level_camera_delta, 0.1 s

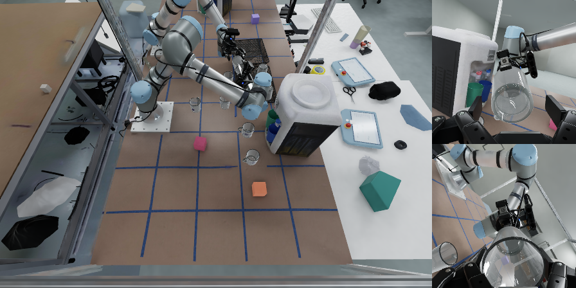R 124 726 901, -26 -1 96, 44 -89 12, 73. L 109 723 955, 27 0 -96, -94 -23 -26, 87. Camera 1004, -2 88 48, 100 2 0

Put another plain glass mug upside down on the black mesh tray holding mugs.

R498499507500500500460 L502501492500500500461
